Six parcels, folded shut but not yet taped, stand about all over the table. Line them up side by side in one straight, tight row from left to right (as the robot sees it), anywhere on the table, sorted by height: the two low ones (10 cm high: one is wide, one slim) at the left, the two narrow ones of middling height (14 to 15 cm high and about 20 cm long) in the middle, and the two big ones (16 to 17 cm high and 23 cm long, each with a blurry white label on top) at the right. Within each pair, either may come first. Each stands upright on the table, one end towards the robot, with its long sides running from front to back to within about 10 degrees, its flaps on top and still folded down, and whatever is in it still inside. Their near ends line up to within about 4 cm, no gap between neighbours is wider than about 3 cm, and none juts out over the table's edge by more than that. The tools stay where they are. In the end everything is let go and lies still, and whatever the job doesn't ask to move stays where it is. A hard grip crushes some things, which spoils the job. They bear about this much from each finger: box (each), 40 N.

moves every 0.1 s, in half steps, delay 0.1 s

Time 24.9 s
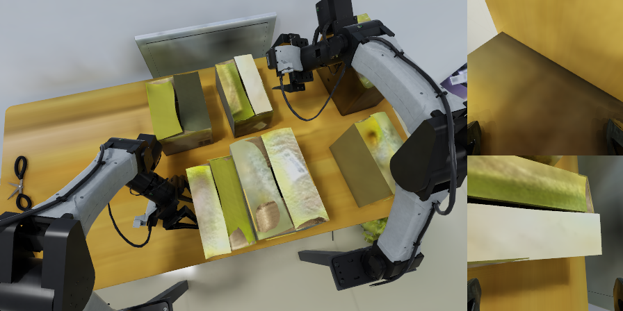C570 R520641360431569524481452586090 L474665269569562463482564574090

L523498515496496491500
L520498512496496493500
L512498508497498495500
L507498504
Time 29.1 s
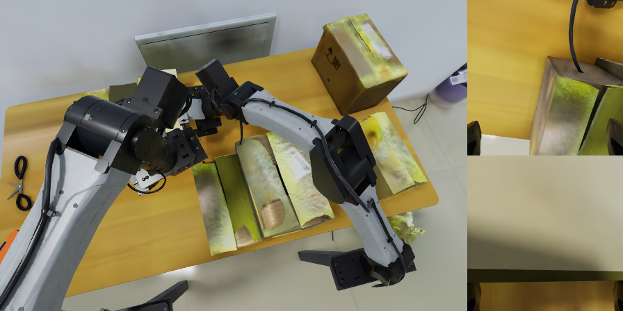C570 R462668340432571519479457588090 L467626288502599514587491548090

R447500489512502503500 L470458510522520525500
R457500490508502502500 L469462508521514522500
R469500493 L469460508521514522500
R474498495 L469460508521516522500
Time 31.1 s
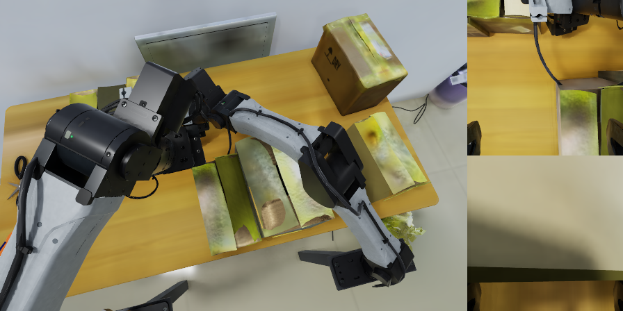C570 R454668339432569524481451585090 L465615291490594533597501526090

L500504500
L501506498
L502506499
L501504498
L502500501
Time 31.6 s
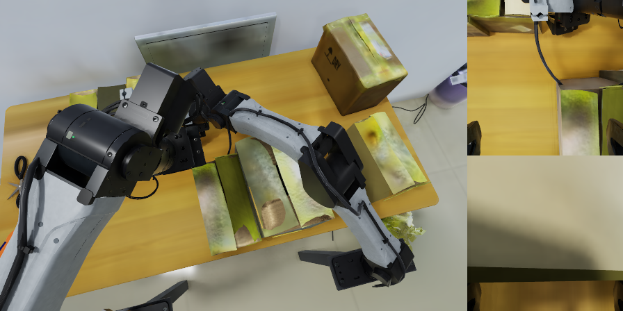C570 R454668339432569524481451585090 L465616291490594532597501526090

hold
R516494502
R531488507
R552476508488510497500 L530506498503500503500
R570462511478522496500 L557512497506498508500
R576432517473532499500 L578520495511498511500
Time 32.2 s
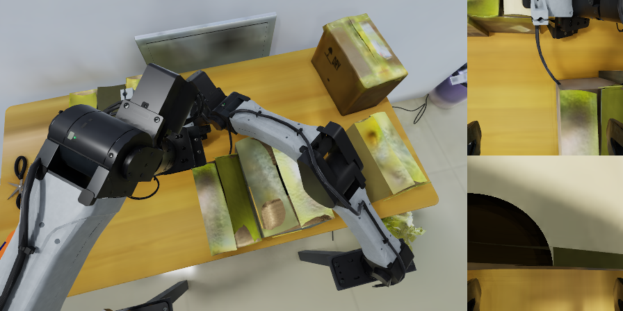C570 R456672337434572521480456587090 L467616290490594533597501525090

R582410525472540503500 L584528499513494514500
R582402525472544503500 L579536501512492516500
R581404521472546505500 L574540502512490518500
R579408520474546505500 L575536500515490519500
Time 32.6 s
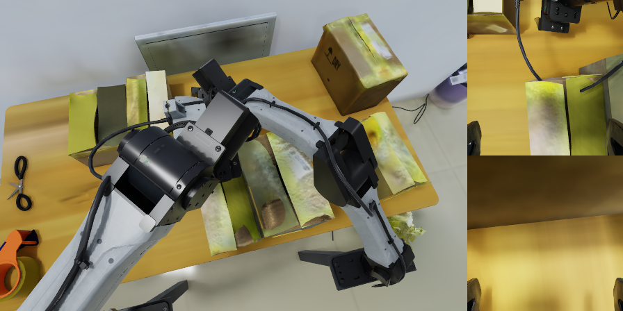C570 R468666338442580518496475597090 L482619288486590540597505523090

R581406521476548506500 L577530501518490518500
R584406519476548506500 L579522499523490515500
R584406518476548506500 L580518498523490513500
R587410514476550506500 L577514491526492511500
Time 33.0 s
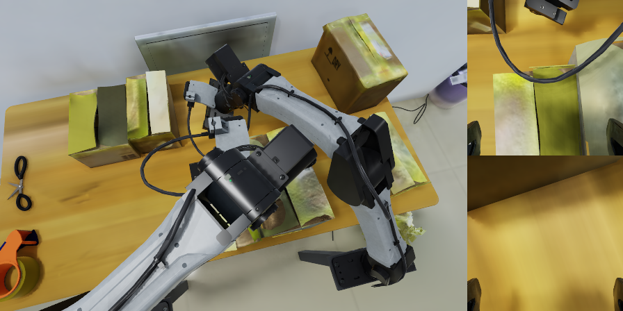C570 R477661339447583517514489598090 L494623286480586546597510524090

R585410514477550506500 L577514486526494511500
R586408512477550506500 L572508474524496509500
R589410508477548508500 L571504468524496509500
R589410508479550509500 L568500459525500507500
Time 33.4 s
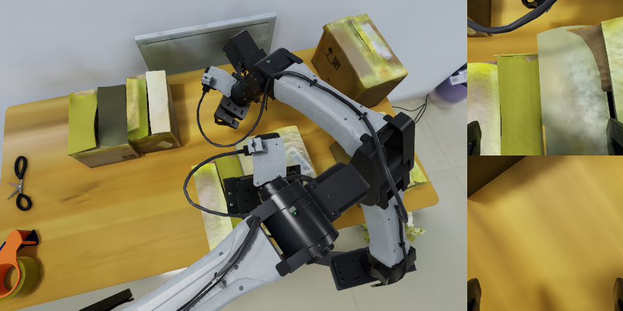C570 R489655339453587514537504593090 L507624281477580555596511524090

R590410505481550509500 L566500456526502503500
R590414498481550509500 L560500450524502503500
R591420493479550509500 L556500447524504503500
R596434485477550508500 L559504444524506503500
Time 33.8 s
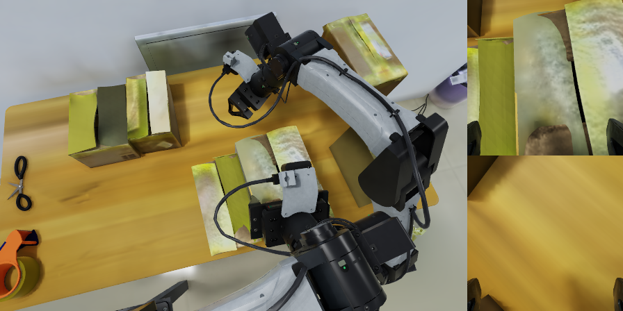C570 R501646340456588515557515580090 L517624272479574564597510521090

R599444482475550508500 L560506442522506502500
R573458483482536505500 L541508466518502503500
R567460484484534506500 L537510471516502500500
R566464481484530504500 L535512472516502502500
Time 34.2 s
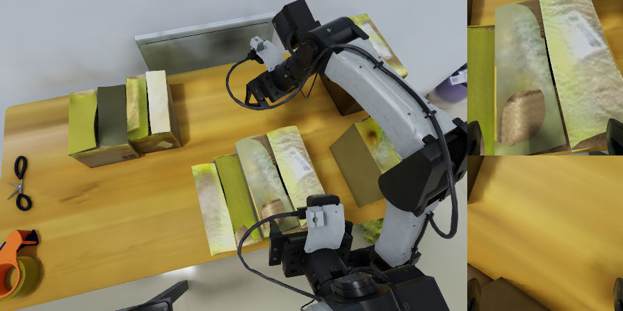C570 R512640340457589514573525564090 L525624263482569570598508517090

R567462477484530504500 L539514465518506503500
R556464485491524504500 L532516474513504504500
R550466483493522504500 L524518482511502505500
R547470480493520502500 L523522486511502505500
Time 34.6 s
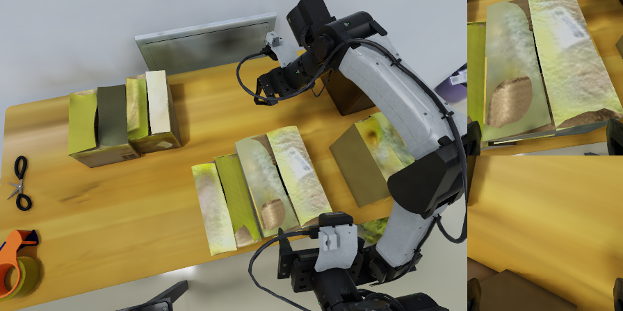C570 R518638339457589513579530553090 L529624258485565574599506515090

R549472481493520502500 L523524484511502505500
R547470482493518502500 L522524481511504505500
R545470481493516502500 L519526485510502507500
R542472483495514503500 L518528486508502508500
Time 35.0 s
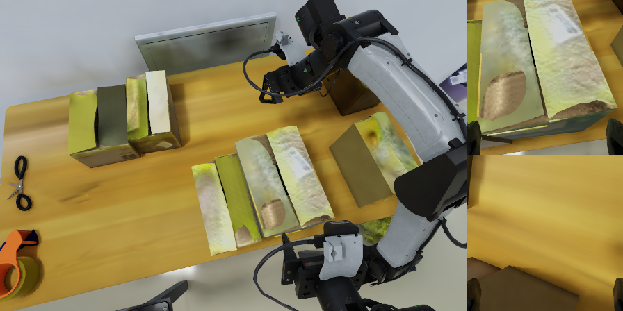C570 R522637338458590512583533545090 L531625255486563577599505514090

R540470484497514503500 L518528486508502508500
R540470482498514501500 L520526487508502508500
R536474481498512501500 L515520490509502507500
R532478482498508499500 L514516494507502506500
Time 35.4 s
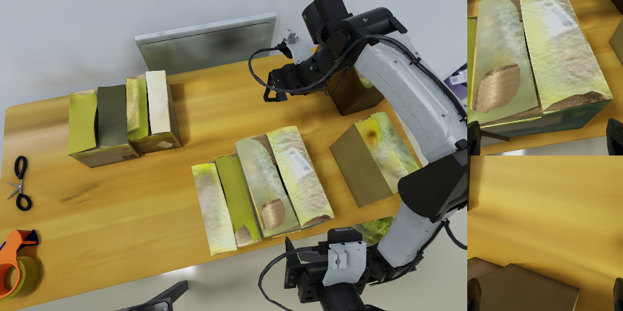C570 R524636338458590513585534541090 L532627254486562577599507513090

R530480483500506500500 L511512497507502504500
R527480485 L511512497505502504500
R527480487 L509512496505502505500
R527478487502506501500 L507512496505502505500
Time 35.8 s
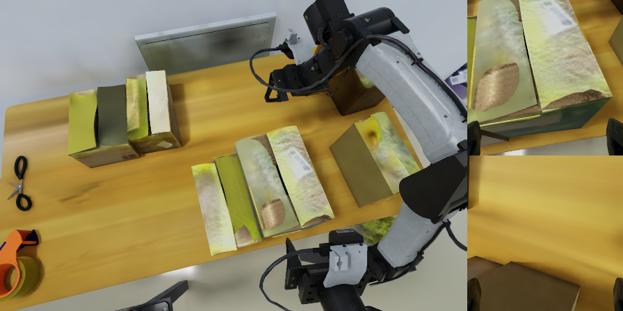C570 R525636337458590512585535540090 L533627254486561578599507513090

R521480491 L509512496505500505500
R512488493 L507510498
R505500495 L504504501
R503506497 L500494500
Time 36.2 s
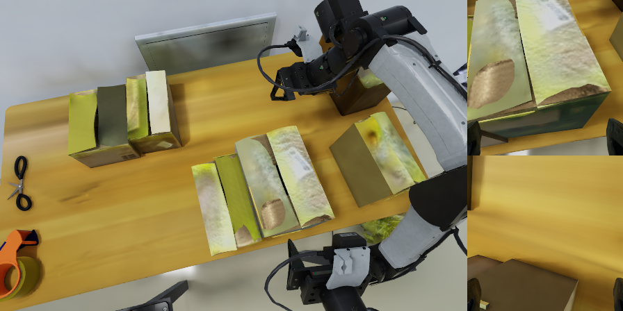C570 R527632336457589515586535538090 L534630253484559579599509513090

R502506499 L500492500
L500492500
L500496500
hold
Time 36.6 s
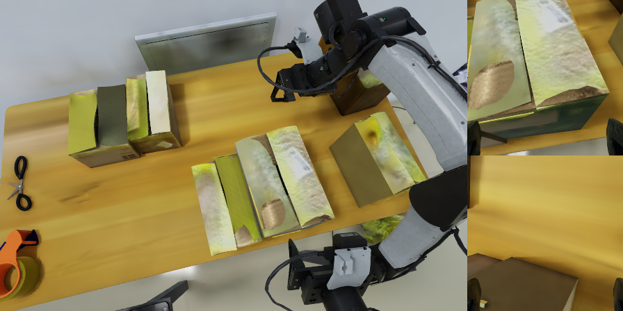C570 R528633335458590514586535538090 L534629253485559579599508513090

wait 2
R527498501495506503500 L505512481498502499500
R555494503490514506500 L513526460496502501500
R574490502487518511500 L518550459495498503500
R573482500490518514500 L519574468493494502500
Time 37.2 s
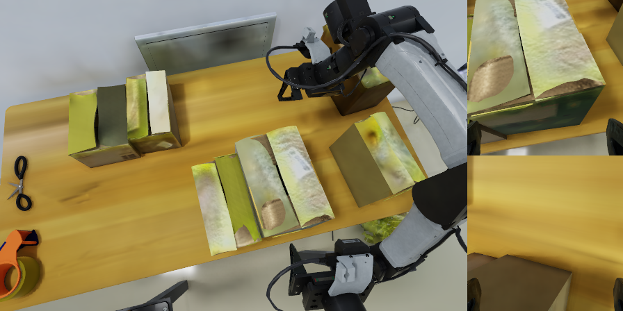C570 R536634336458590512588537529090 L536630249486559580599509511090

R566476494491516516500 L513588485493488502500
R563476491491516516500 L506590493493484502500
R565476491491516518500 L498592501493482504500
R564478493491516518500 L492596508495478505500
